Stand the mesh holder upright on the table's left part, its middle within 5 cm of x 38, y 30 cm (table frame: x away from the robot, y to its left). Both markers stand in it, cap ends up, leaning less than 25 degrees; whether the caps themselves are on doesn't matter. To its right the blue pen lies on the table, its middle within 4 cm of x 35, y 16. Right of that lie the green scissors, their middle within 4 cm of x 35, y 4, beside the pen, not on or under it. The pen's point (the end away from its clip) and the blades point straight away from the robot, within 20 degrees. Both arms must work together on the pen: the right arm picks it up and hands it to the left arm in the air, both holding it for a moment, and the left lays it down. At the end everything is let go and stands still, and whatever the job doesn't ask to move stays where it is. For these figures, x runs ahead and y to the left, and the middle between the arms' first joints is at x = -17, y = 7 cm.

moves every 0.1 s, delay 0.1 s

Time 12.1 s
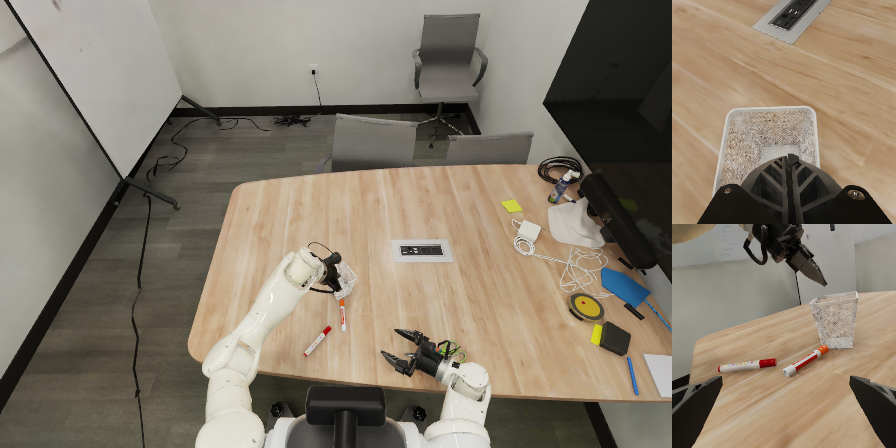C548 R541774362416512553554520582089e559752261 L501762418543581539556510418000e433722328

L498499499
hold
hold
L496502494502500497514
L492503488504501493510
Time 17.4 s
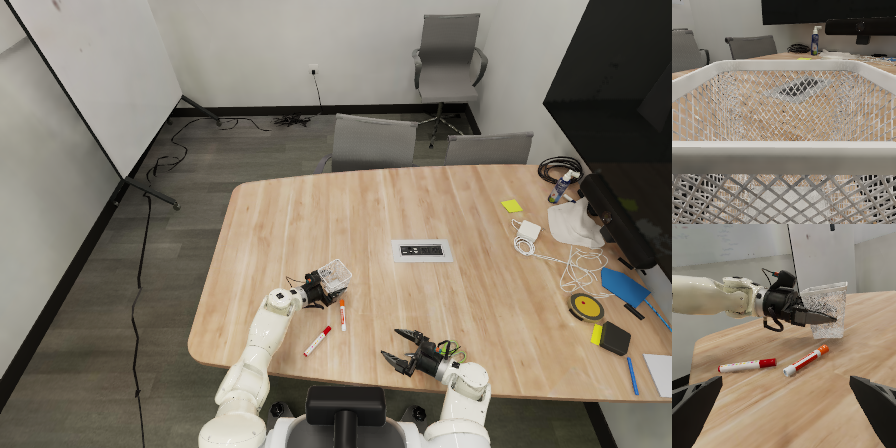C548 R541774362416512553554520582089e559752261 L501781426578529555557500418084e438737315

L465497490500494500490
L454496486500492500490
L443497484500491500490
L441497482500491500490
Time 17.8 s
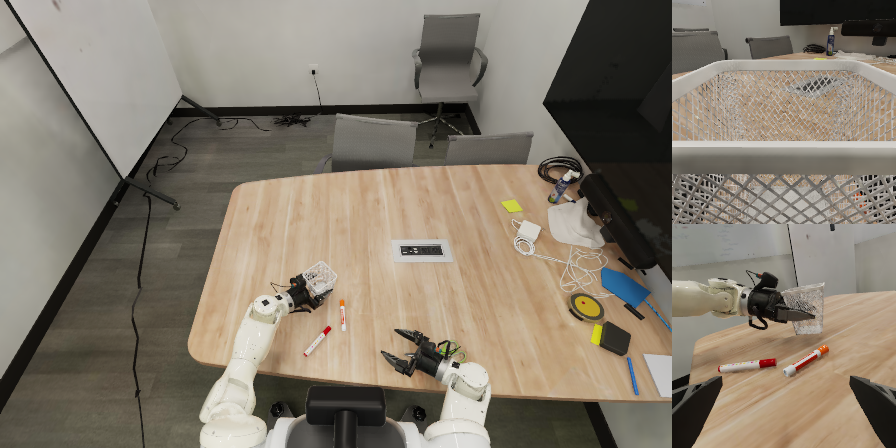C548 R541774362416512553554520582089e559752261 L485779422573529562565500424084e430739306

L439501481500490501490
L440503481500491501490
L452508485500493500490
L464511489500495500490
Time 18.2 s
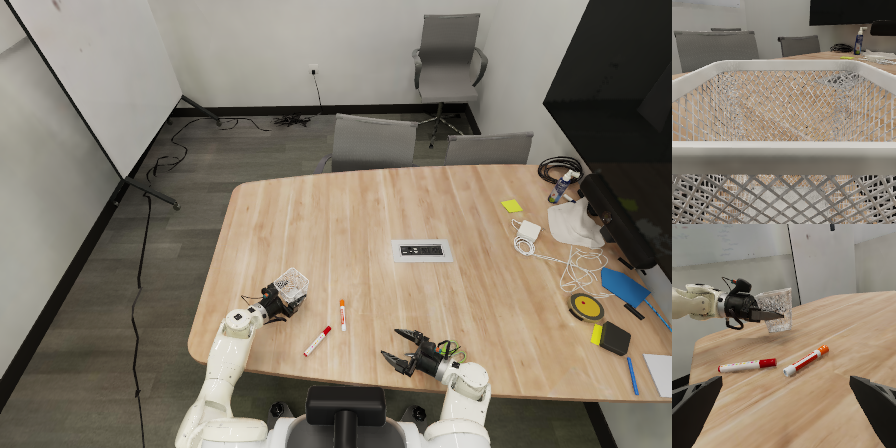C548 R541774362416512553554520582089e559752261 L460780416564529571574500433084e419740294

L482516493
L492518497
L500514500
L502510500
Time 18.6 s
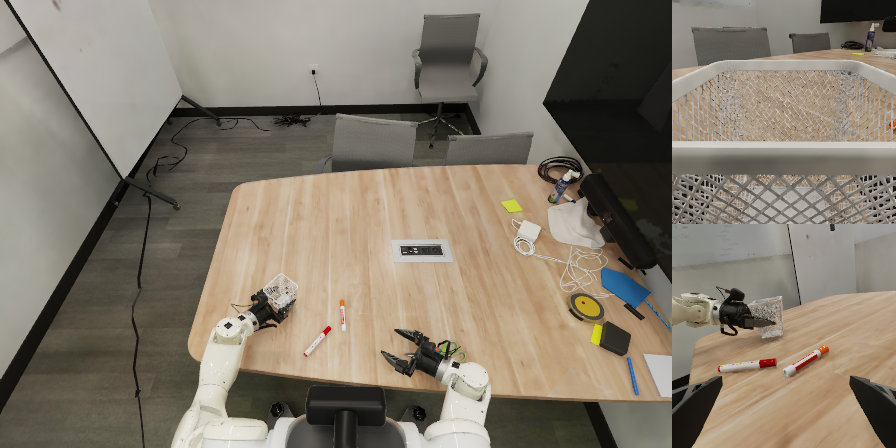C548 R541774362416512553554520582089e559752261 L453786414562529573577500436084e418740292

L502505500500500500514
L502502500500500500506
L502502500
L502502500
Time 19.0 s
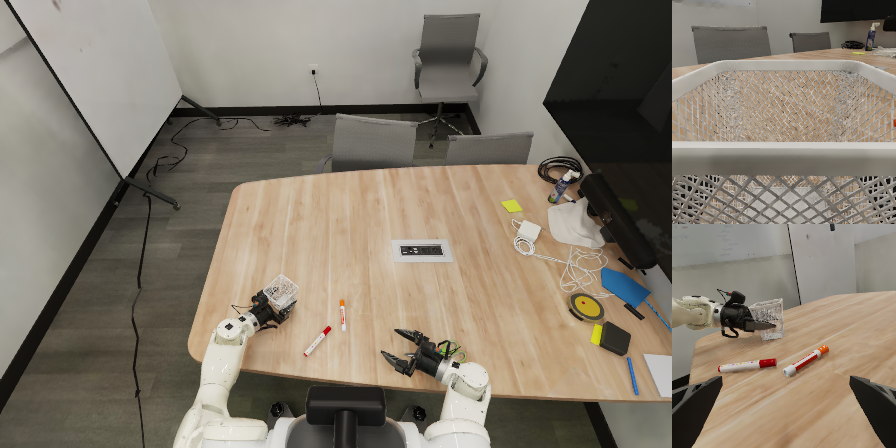C548 R541774362416512553554520582089e559752261 L453787414562529573577500436088e419740293

L502502500
L502501500
hold
hold
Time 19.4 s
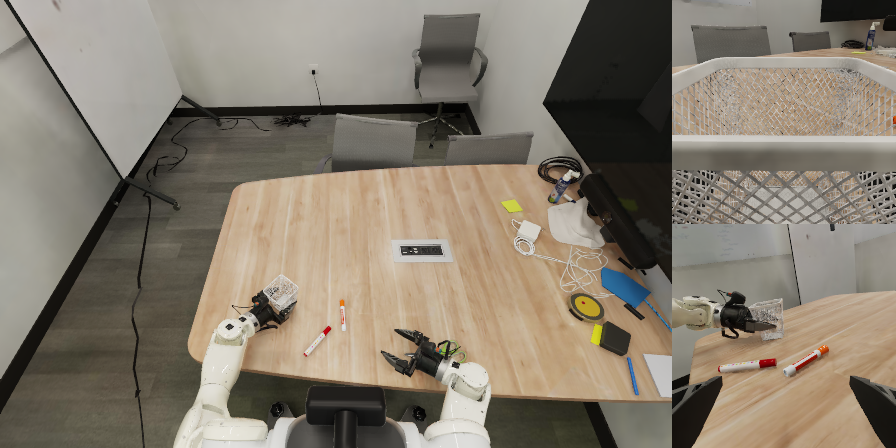C548 R541774362416512553554520582089e559752261 L453787414562529573577500436089e419740292

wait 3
L494498491
L487496483
L473495468
L465491457
L479490459490496504500
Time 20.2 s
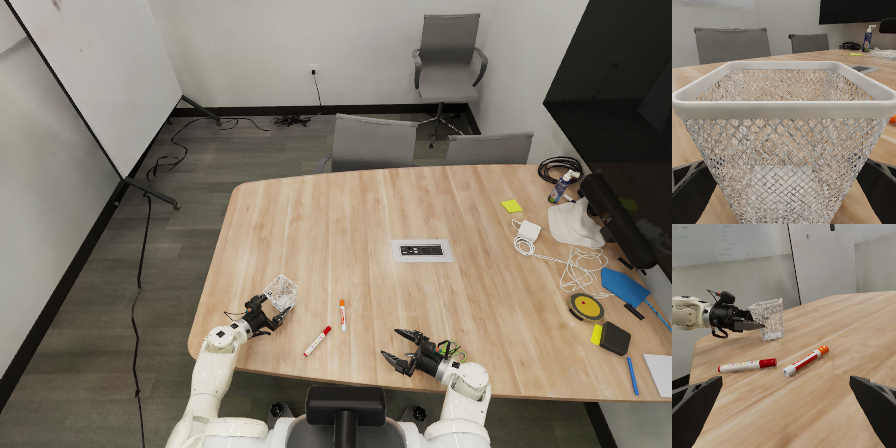C548 R541774362416512553554520582089e559752261 L446785405562529573577500436089e414739284

L499488466480491508500
L519481475476490509493
L526483482474489509493
L529481486475489509492
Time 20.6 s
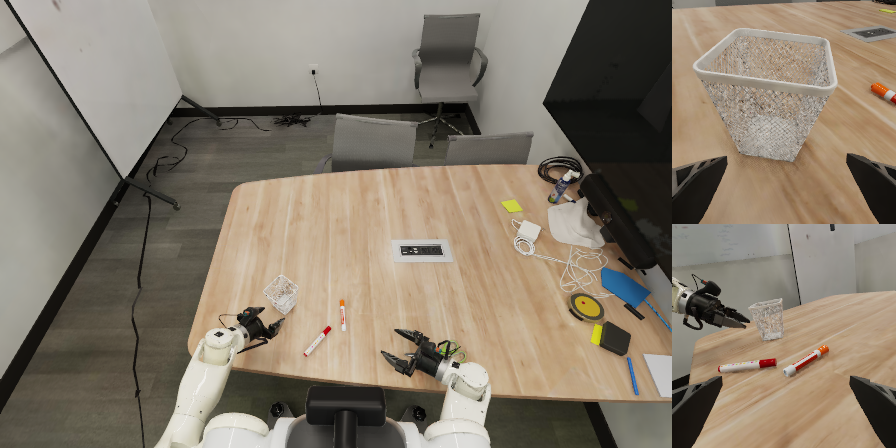C548 R541774362416512553554520582089e559752261 L445783392545559567586491450084e406734273

L530480488475489509495
L533481490474491509493
L529489483467492515495e469442587
L535493479461499522492e484429609
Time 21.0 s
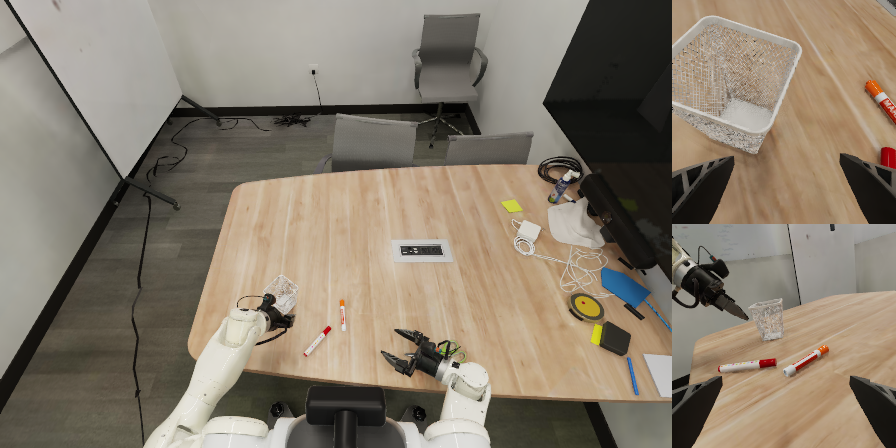C548 R541774362416512553554520582089e559752261 L456776390532578554593486465075e406731285

L539496476456507529494e503412628
L533499480460520535492e516378634
L523499487465531539495e538344634
L504500496474538540494e557332617
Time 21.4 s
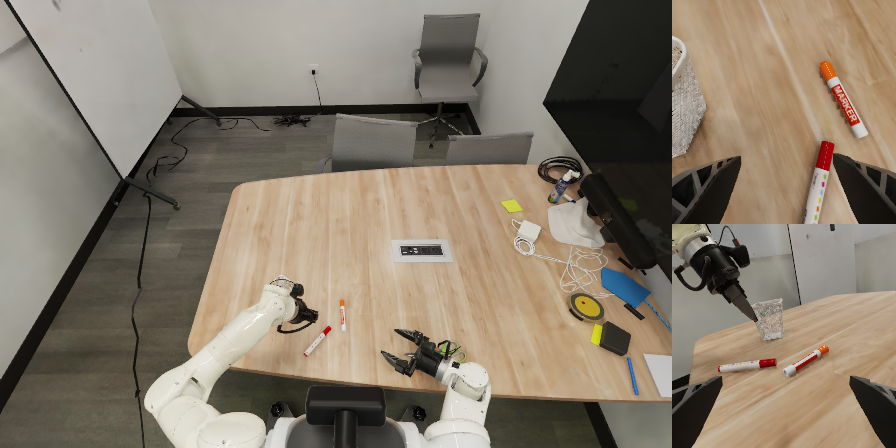C548 R541774362416512553554520582089e559752261 L478775386531591528589483459065e407717311

L482500509482542541500e575332597
L461498522490544540500e579352574
L446495535497546538500e579376552
L443491543502546532500e575401533
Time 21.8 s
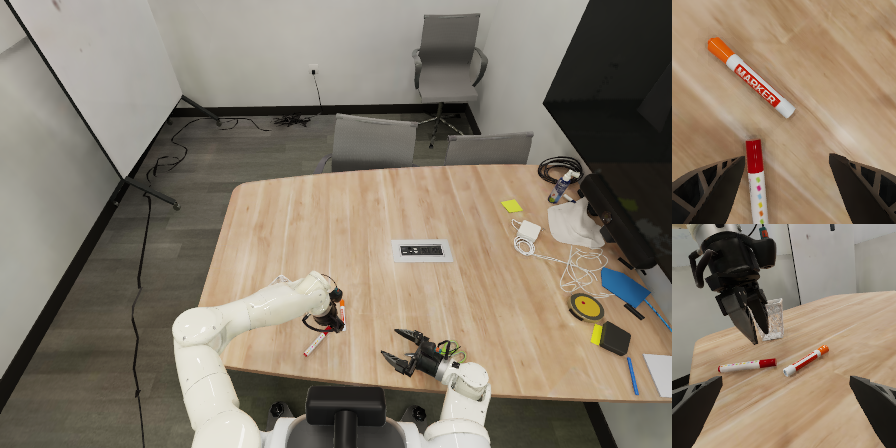C548 R541774362416512553554520582089e559752261 L495779380521598503566489425060e422691335

L454490540503548526500e569426520
L468491533503549520495e561449512
L481494526501548515495e549470507
L493498518501541510495e533489504
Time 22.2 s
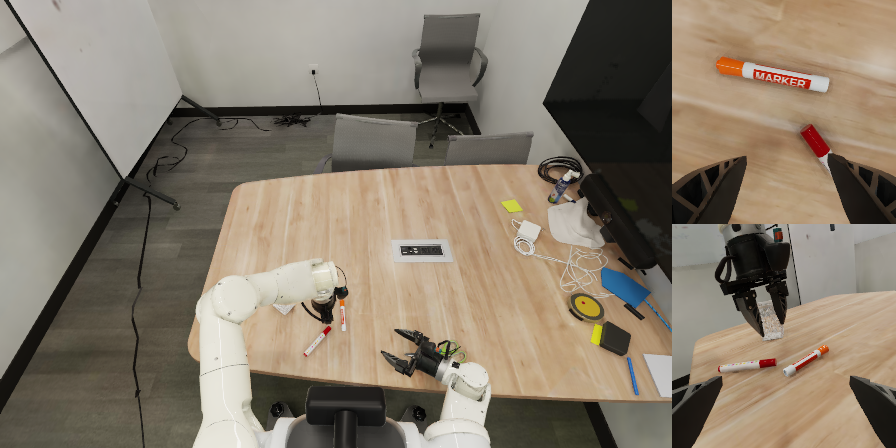C548 R541774362416512553554520582089e559752261 L488778391500600503514503401057e442670342

L504503512501533504500
L510505510499531502500
L510505511499531502500
L510506510500532502500
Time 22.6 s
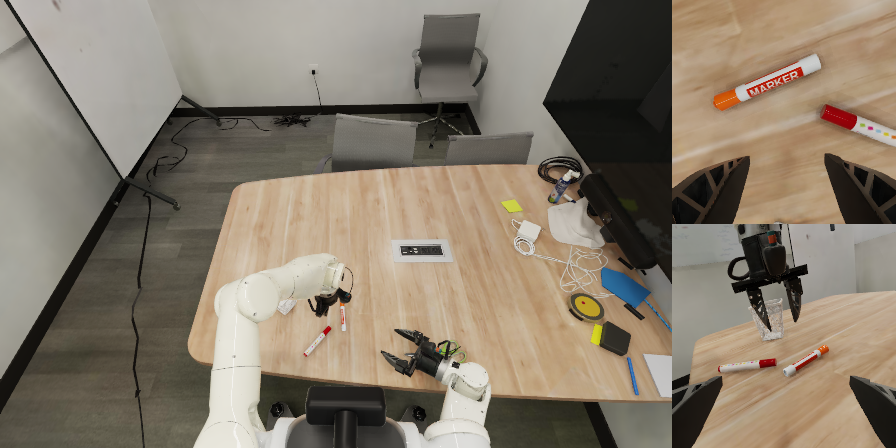C548 R541774362416512553554520582089e559752261 L490779397496600506461504408053e453668343

L510507510500532502500
L511507510499531502495e509514502
L511507511499531502495e509516502
L516507512499531500495
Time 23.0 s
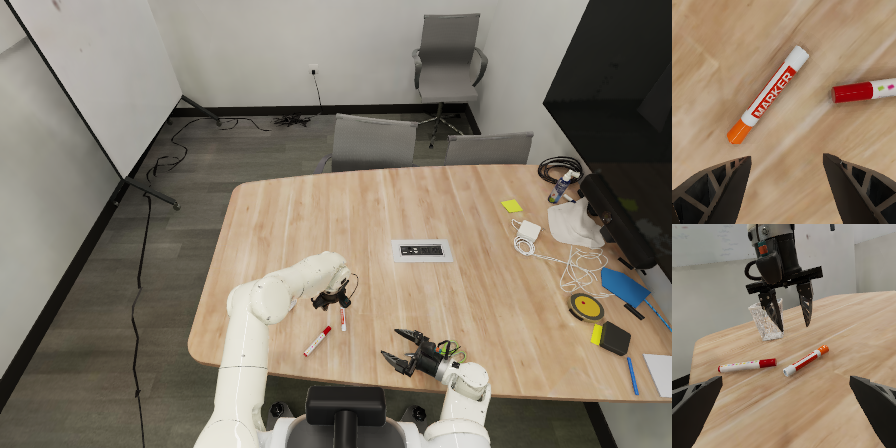C548 R541774362416512553554520582089e559752261 L495781402496600508422502438050e459672344

L516507513500532501500
L514508514500529501500
L515508514500527501500
L511507512500520501500
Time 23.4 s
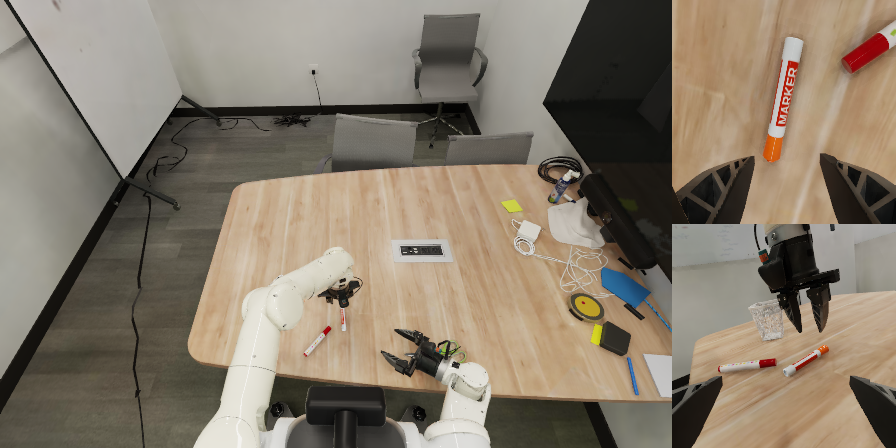C548 R541774362416512553554520582089e559752261 L502784407499600508402501480047e465678344

L508506508500514501500
L503504505500507500500
L501502501
hold
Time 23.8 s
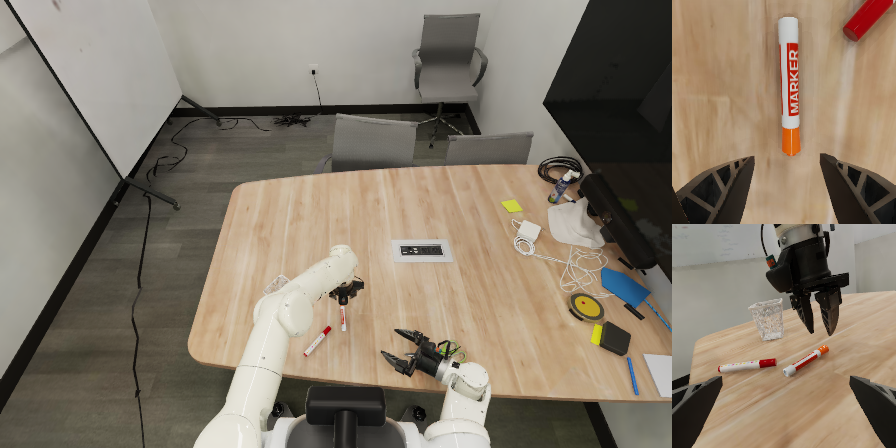C548 R541774362416512553554520582089e559752261 L505785410500600509400500498047e470684343

L500501498
L500501498
hold
hold
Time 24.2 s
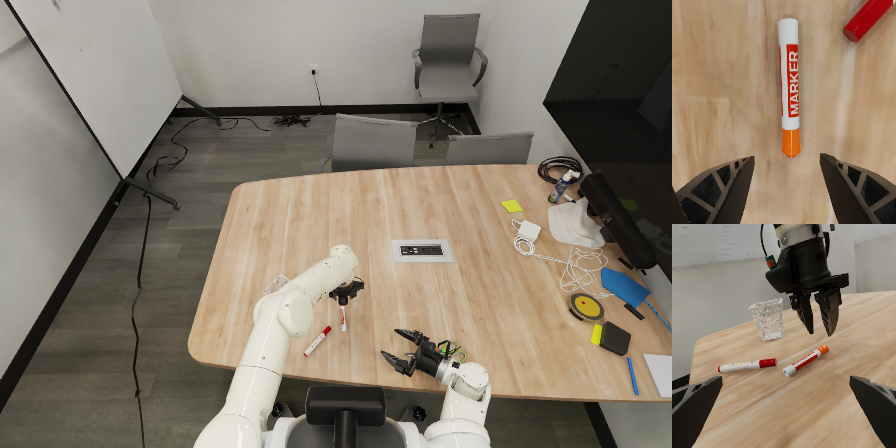C548 R541774362416512553554520582089e559752261 L505785410500600508400500498047e470685343

hold
L499507500500498500493
L498514500500498500493
L498520499500499501494
L499521499
L500518499
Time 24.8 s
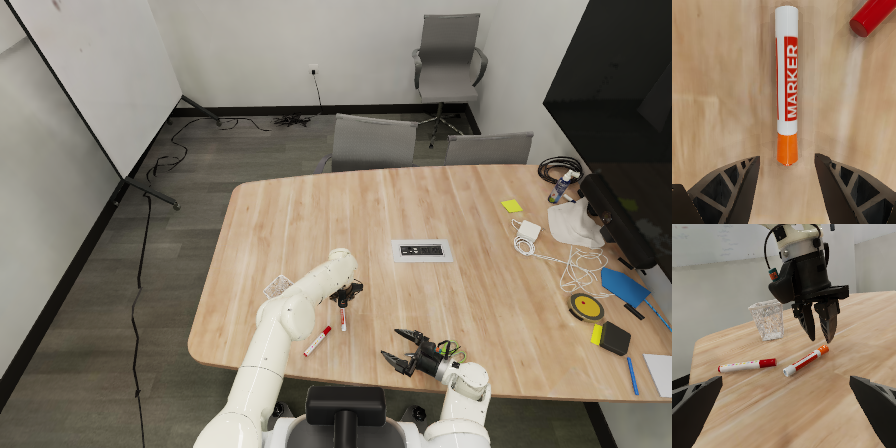C548 R541774362416512553554520582089e559752261 L504791410499600509400500495038e471689342

L500514499
L501510500
L501509499
L501505500
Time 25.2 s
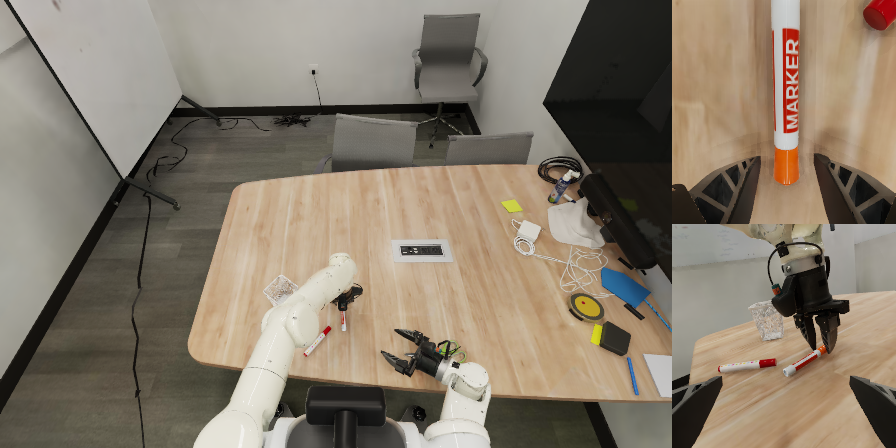C548 R541774362416512553554520582089e559752261 L504796410499600509400500495038e473695341

L501502499
hold
hold
hold
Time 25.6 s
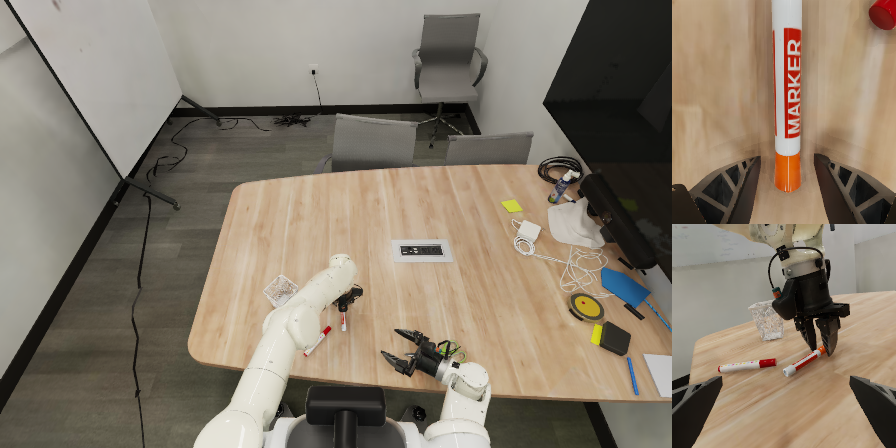C548 R541774362416512553554520582089e559752261 L504797410499600509400500495038e473697340

hold
L500500500500500500462
L500500500500500500462
L500500500500500500478
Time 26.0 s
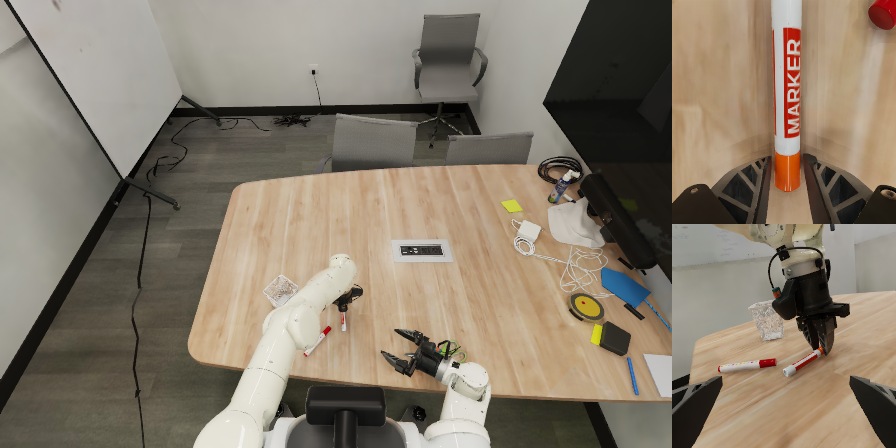C548 R541774362416512553554520582089e559752261 L504797410499600509400500495019e473697340

L500500500500500500484
L500500500500500500484
L500500500500500500484
L500489500
L500479500
L491467504507501499490
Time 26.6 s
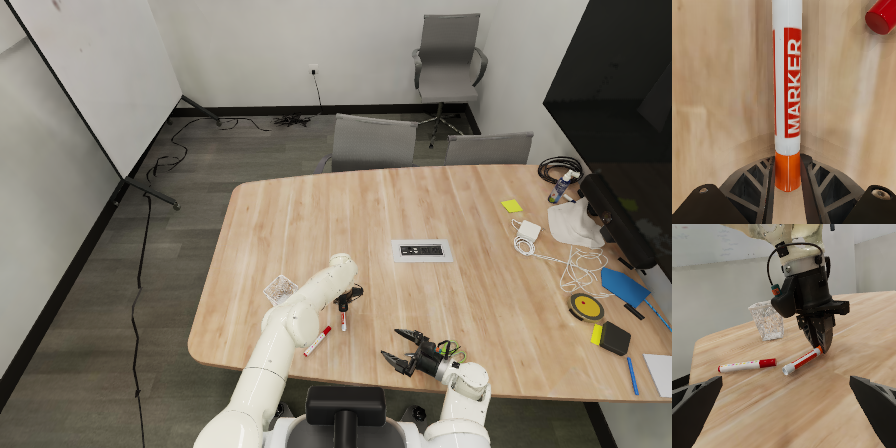C548 R541774362416512553554520582089e559752261 L504794410499600509400499496016e472692341

L491473502508502498490
L484464498510505498490
L476451500519508496490
L468439502525509496490e442431483
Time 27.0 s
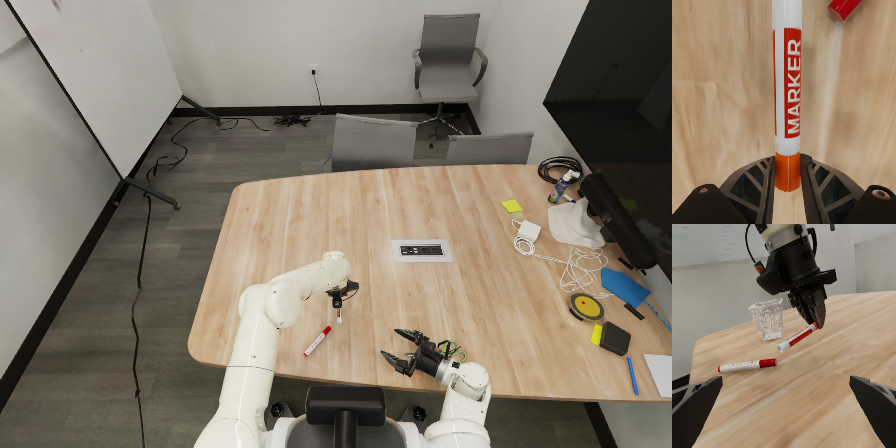C548 R541774362416512553554520582089e559752261 L500780413504596526400504501016e461671342

L465441498525509496490e439447476
L470443497525510493490
L463448499527510494490
L457455500528509495490
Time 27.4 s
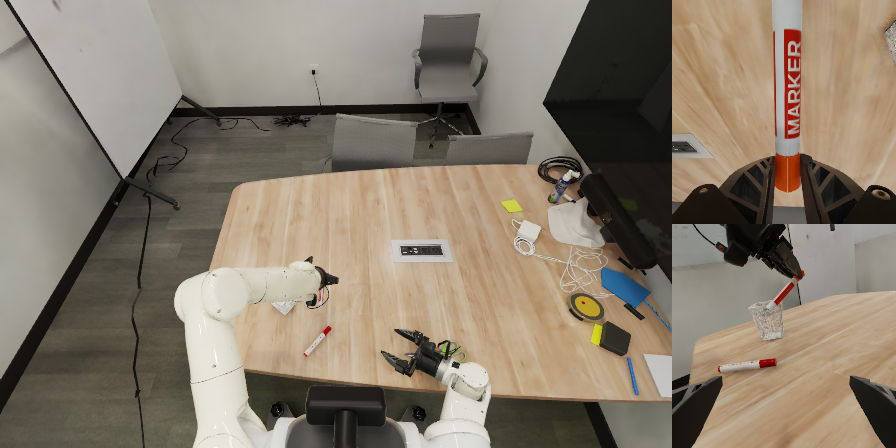C548 R541774362416512553554520582089e559752261 L486754416519577561402509519016e438649334

L451467501528509495490
L448476502529510494490
L446488502526508495490e457527488
L447495503524507496490e460538491
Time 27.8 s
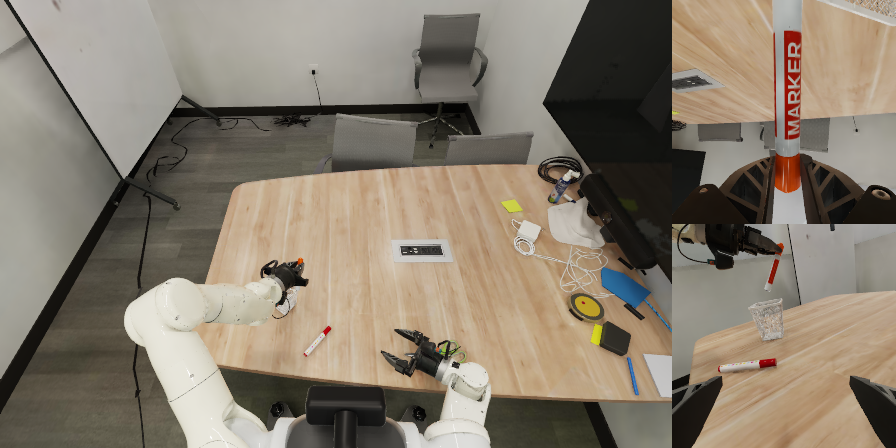C548 R541774362416512553554520582089e559752261 L468738419537540583408505539016e420648326

L459498504518505496490
L469501503512502497490
L486499502506501499490
L495501501e493507496
